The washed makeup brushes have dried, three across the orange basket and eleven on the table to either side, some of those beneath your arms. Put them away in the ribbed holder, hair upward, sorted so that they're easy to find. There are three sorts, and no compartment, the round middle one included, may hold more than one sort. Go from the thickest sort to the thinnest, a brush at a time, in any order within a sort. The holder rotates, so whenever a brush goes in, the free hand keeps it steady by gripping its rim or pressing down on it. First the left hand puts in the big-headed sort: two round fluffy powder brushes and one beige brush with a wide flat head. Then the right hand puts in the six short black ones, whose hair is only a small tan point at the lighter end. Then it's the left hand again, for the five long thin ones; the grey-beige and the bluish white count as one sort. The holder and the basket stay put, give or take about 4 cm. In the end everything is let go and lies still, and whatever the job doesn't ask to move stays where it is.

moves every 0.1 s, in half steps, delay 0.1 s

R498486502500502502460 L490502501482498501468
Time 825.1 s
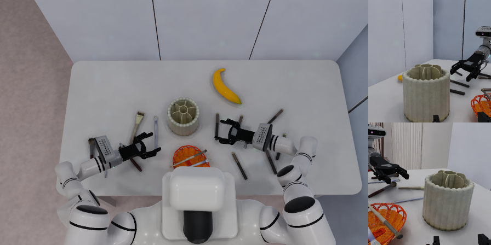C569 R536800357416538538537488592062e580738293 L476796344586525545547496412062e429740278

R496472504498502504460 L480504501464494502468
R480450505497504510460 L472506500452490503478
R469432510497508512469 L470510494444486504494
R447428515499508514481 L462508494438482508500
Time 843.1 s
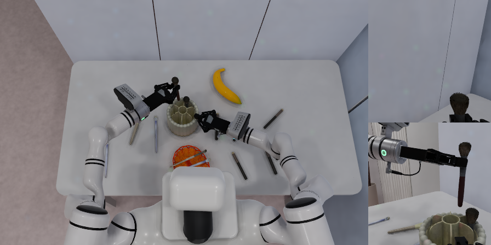C569 R511787366415526546547499588000e591739284 L497762385573520565568483429013e434741278

R500508498 L503580488e514504501
R500508498 L507580488e514500507
R500506498 L503564490
R500506498 L504546494
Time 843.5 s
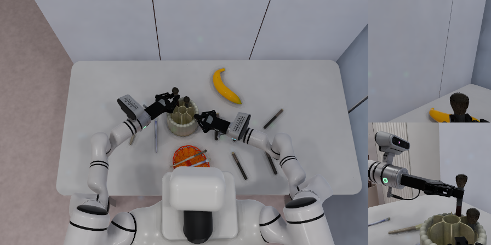C569 R511786366415525546547499588000e590739284 L497779383573521565568482429013e437741279

R500508500 L506522498
R500508500 L504508498
R500506498 L502500500500500498523
R502506498 L500506500500498498523
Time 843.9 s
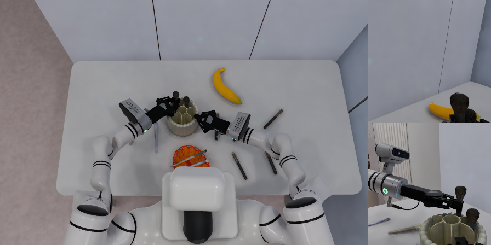C569 R511786367415525546547499588000e590739285 L497782382573520565568481429016e438741281

R502508498 L500500500500498498519e486498501
R500508498 L500496500500500498505e480496499
R500506498 L482496499
R502506498 L475502492
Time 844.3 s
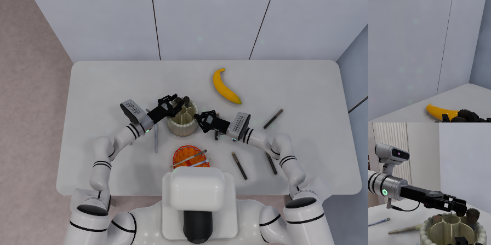C569 R511786366415525546547499588000e590739284 L498781382574519565567481429035e436741280

R502508498 L468496476
R500508498 L458490467
R500502500 L438498464483500511500
R500498500e512494501 L426506465467500520500
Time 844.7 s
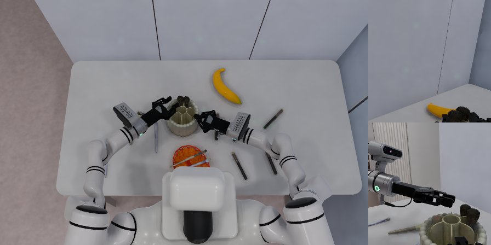C569 R511786367415525546547500588000e591739284 L492780376574523563567476430035e428739276

L406518474464498534500
L398536475461498541500e377416518
L396542479459494545500
L399544485457492547500
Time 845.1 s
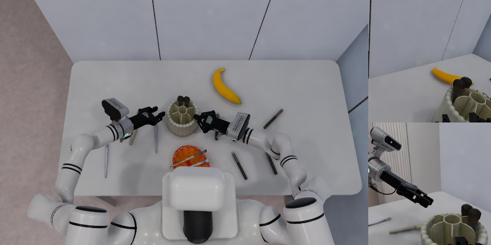C569 R511786366415525546547500588000e592738285 L476786369564558551575469441035e410727277

L409544488459490553500
L417544489459486555500
L433538492465484554500
L441536492467480552500
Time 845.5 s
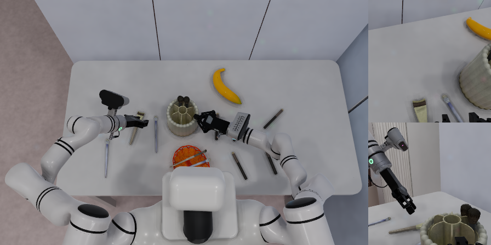C569 R511786366415525546547500588000e592738285 L459797365532589533590483460035e405712293

L459530493473482548500
L478524493479482541500
L498510496489492523500
L506500500498500506500
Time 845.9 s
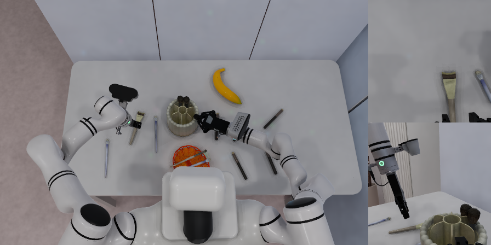C569 R511786366415525546547500588000e592738285 L453802363503598520596503473035e415708306

hold
hold
L496502498
L496502498
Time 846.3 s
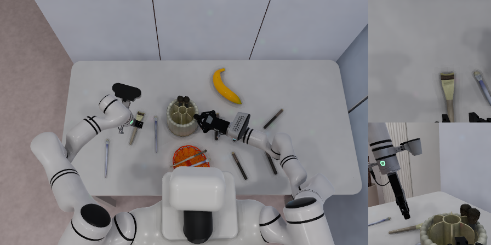C569 R511786366415525546547500588000e592738285 L453802363502598521596503473035e418709308

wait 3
L503514516
L508526532
L521540549
L530548560
L529546544
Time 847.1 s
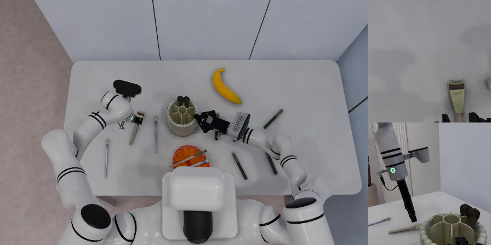C569 R511786366415525546547500588000e592738285 L452810372500598521596505474035e425711311

L532538528
L521530513
L516520507
L512512503498502498465
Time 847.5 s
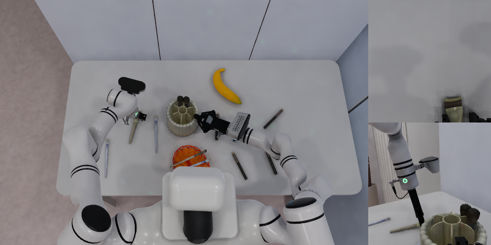C569 R511786366415525546547500588000e592738285 L455816376501598520596504473035e435713314

L510504505500502498465
L510498501500500498477
L508494499500500500477
L504494500500500500477
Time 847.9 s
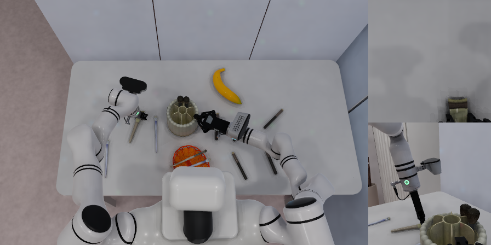C569 R511786366415525546547500588000e592738285 L456817377502598520596503473024e437714314

hold
hold
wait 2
L500484498
L500468498
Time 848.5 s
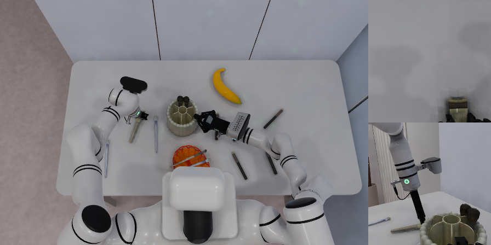C569 R511786366415525546547500588000e592738285 L457815376503598520596503473024e433713313

L506444500512506493490
L514426499523514484490
L518408495535518480490
L518396497541518477490
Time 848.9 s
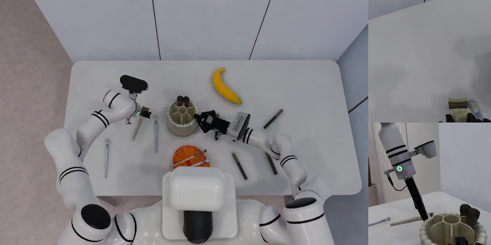C569 R511786366415525546547500588000e592738285 L463800376515593534593498464024e419711306

L538386496548522473490
L542384497552520471490e427526394
L556386492554520468490e453546387
L561390490556516466490
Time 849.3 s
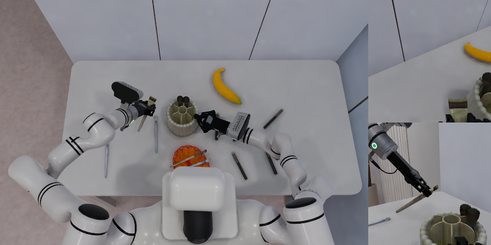C569 R511786366415525546547500588000e592738285 L474775376540569560585496447024e404715288

L577400487556514464490
L582406493558510464490
L588424494556506462490
L590440496552502461490
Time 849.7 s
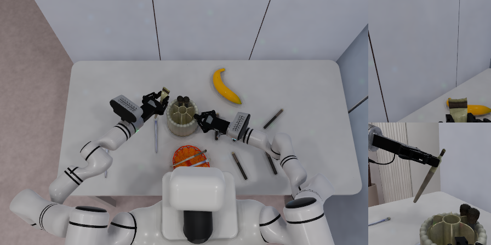C569 R511786366415525546547500588000e592738285 L490755375559527576579501439024e408728271

L582464501546496463490
L578474501542494463490
L548488499523496476490
L522486499507500490490
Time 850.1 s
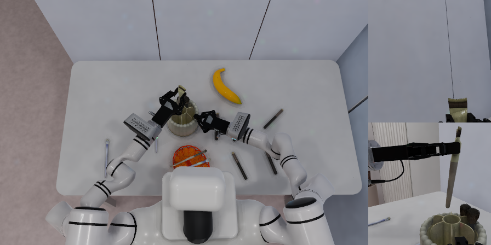C569 R511786366415525546547500588000e592738285 L504751375559494581581500441024e422739266

L504488502e497498508
hold
hold
hold
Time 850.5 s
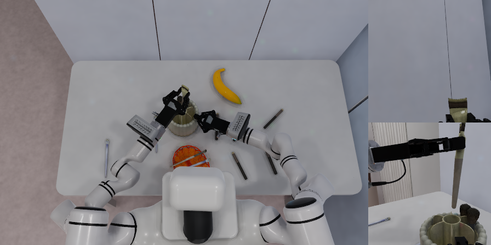C569 R511786366415525546547500588000e592738285 L504750375559492581581500441024e424740267

hold
hold
hold
hold
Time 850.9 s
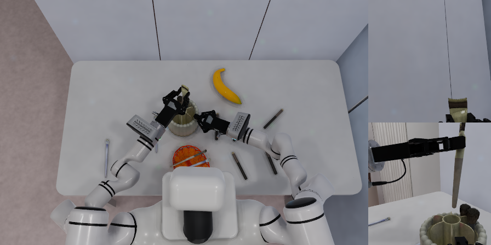C569 R511786366415525546547500588000e592738285 L504750375559492581581499441024e424740267

hold
hold
R500504500 L500516498
R502508498 L500532496500498502490
R500508498 L498560494
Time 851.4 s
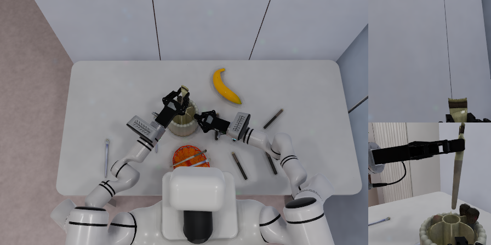C569 R511786366415525546547499588000e592738285 L504753375558493581581500442024e425740268

R500508498 L499578492
R500508498 L499594492
R500508498 L505586492
R500508498 L507568491
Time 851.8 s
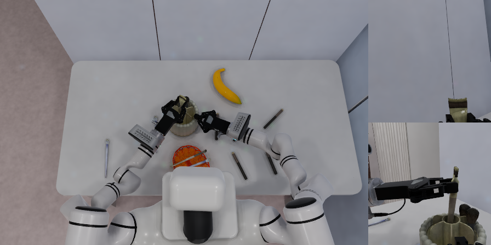C569 R511786366415525546547500588000e591738285 L501773374557493582582501443024e432742272

R500508498 L510548493
R500508500 L512524495
R500508500 L512506497
R500508498 L508500499500500498515e501498510
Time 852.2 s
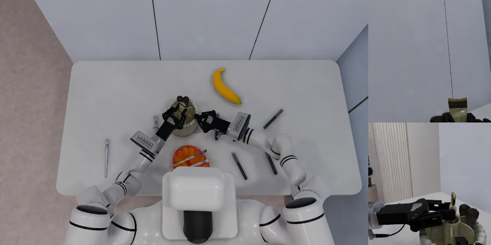C569 R511786367415525546547500588000e591738285 L502779373558492581581501442024e439743277

R502508498 L502506500498500500515e501496510
R502508498 L494500494500500500513
R502508498 L485498487
R502508498 L476496469
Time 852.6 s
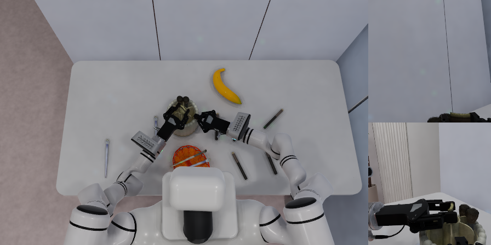C569 R511786367415525546547500588000e591738285 L502779371558492581581500442037e436742276

R502508498 L467494458
R502498498 L460502465491512509500
R502488498 L458508475485526515500
R515472491 L453512489482532525463
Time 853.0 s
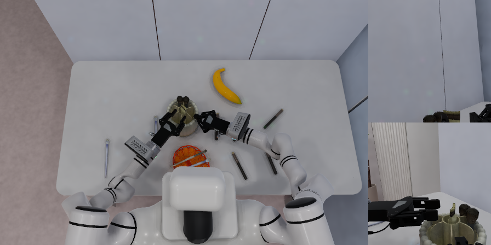C569 R511786366415526546548500588000e593738283 L497778364566498575575499434037e424737274

R531458486 L460514497478534529463
R543466485492516499500 L468508502478532529475
R549482489484530495500 L470508506482528529494
R557498490480542493527 L482500505491516519500
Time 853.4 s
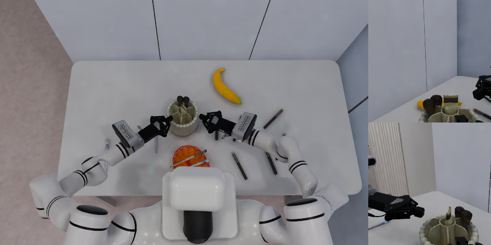C569 R517781364419529551554504584000e601735277 L492781363578520559561498420000e409725282

R568508498475550492527 L490496507501506508500
R570518497470552494521
R577520507468554494500
R581524513461554490500
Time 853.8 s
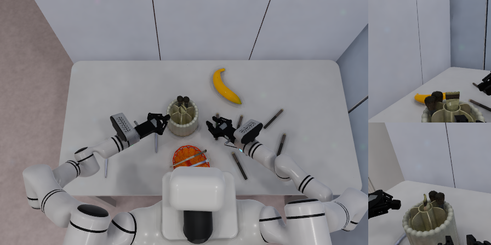C569 R530787361445548568583520553026e613724276 L490780364580526555557501418000e406719287

R577524515457552489500
R569526516451550489500
R558532504447548489500
R550528503445544490500
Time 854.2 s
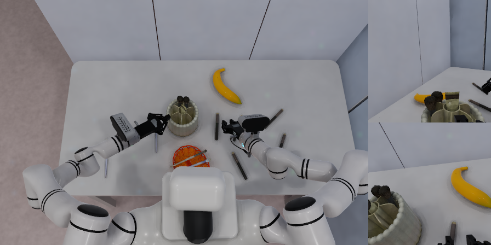C569 R547794362476575561597523510026e613709297 L490780364580526555557500418000e406719287

R544528499443540492500
R540522503445538492500e447434574
R532516502445534494500e442454558
R516512497452528499500
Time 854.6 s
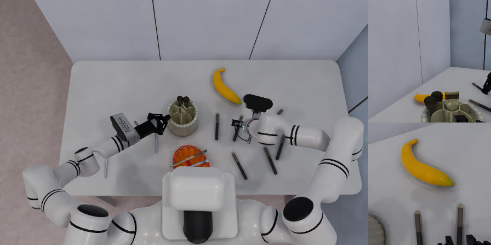C569 R559801362497595530596511476026e604698313 L490780364580526555557500418000e406719287

R504508496456524503500
R492504497476512506500
R480500495492506507500
R482500495
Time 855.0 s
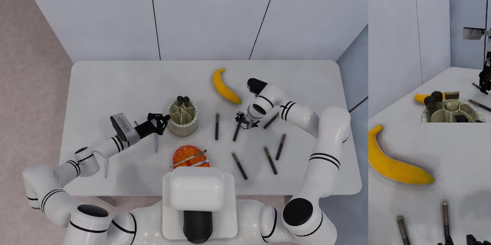C569 R561802362498599513593506464026e597695318 L490780364580526555557500418000e406719287

R488498499
R488498499
R488498499
R490498501
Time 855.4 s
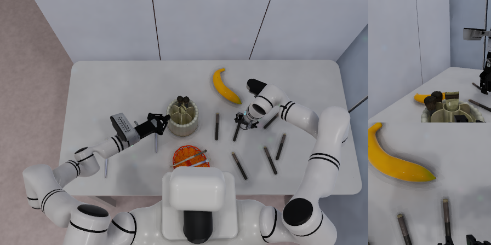C569 R560802362498599512593506463026e597696318 L490780364580526555557500418000e406719287

R492498501
R496500500
hold
hold
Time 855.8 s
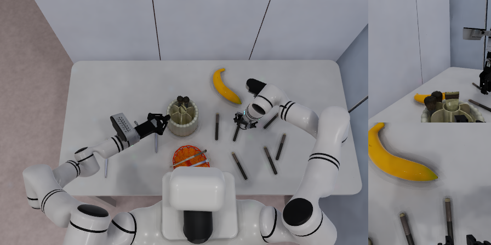C569 R559802362497599512593507464026e596697318 L490780364580526555557500418000e406719287

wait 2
R503514514 L502504502
R508528530500498500500 L502508502
R511544545 L504508502
R509554552500500500500 L506506502
R502552536 L510514505
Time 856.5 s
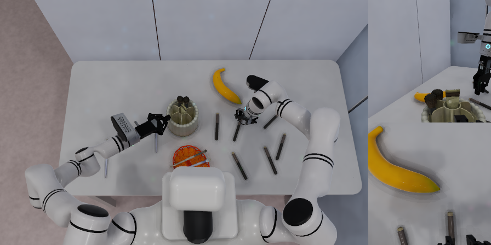C569 R563809371498599513594507466026e590702319 L490782364579526555557501418000e407721288

R493546518 L512524507
R492534507 L512520503
R494524502 L510512501
R496516500500498500487 L504510500
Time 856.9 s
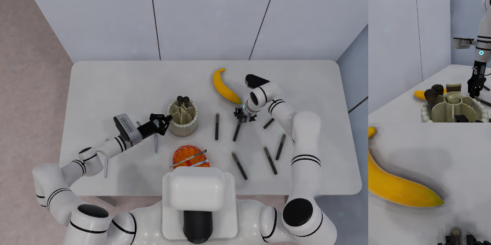C569 R562817374497599512593507465026e583708319 L492786365579526555557501418000e410723289

R498512500500500500487 L502510500
R500500500500500500491 L500500500
R500500500 L500500500
R506500504
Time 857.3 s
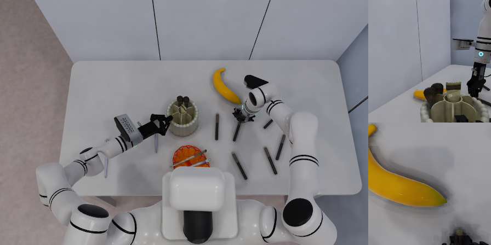C569 R561817374496599512594508466014e582709319 L492787365580526555556500417000e411724289

R508502503
L494482496
L488462493
L490484501
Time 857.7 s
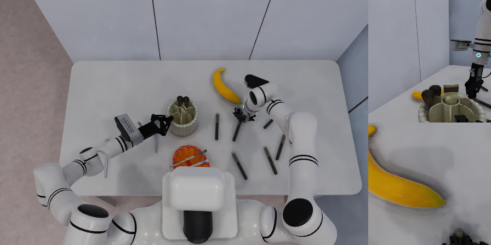C569 R562817374497599512593507465014e581709319 L493783364581525554555500417000e410723289

L495516512
L507522508
L512512501
L504510500
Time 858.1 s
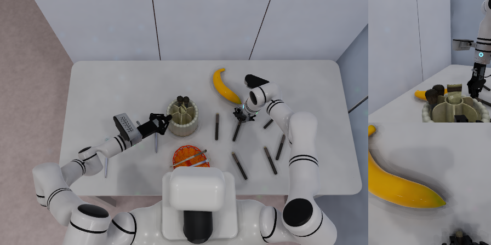C569 R562817374497599512593507465014e581709319 L492786365579526555557501418000e410723289

L502508498
L502508498
L502510498
L502508498
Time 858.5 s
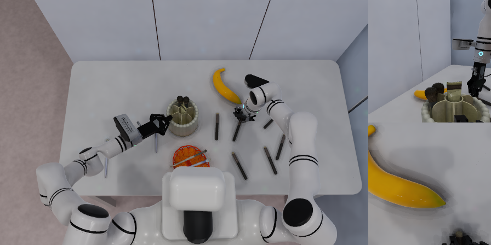C569 R562817374497599512593507465014e581709319 L492787366580525555557500418000e412724289

L500508496
L500508496
L500508498
L500508498
L498508498
L498506498
L498506498
L498508498
L498506498
L498506498
L498506498
L498506498
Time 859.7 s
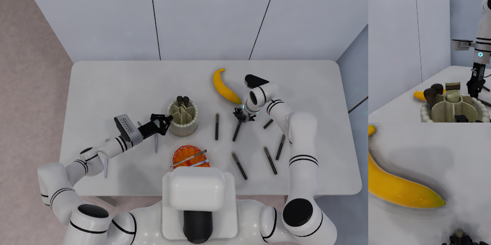C569 R562817374497599512593507465014e581709319 L492787365580525555556500417000e412724289

R502496500500498500513 L498504498
R502494500500498500513 L498500500
R502472498502500500509
R502452494 L496502500
